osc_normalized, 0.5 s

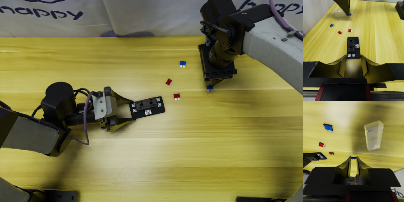R 346 -147 40, 5 4 -100, 14 -99 -3, 18. L 258 82 18, 21 -95 -24, -98 -21 0, 50. Camera 143 11 629, 23 2 -97, 3 -100 -1

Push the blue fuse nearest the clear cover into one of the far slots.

[0.311, 0.219, 0.053, 0.026, -0.524, 0.065, 0.90, -0.001, -0.001, 0.004, 0.000, 0.000, 0.000, 0.20]
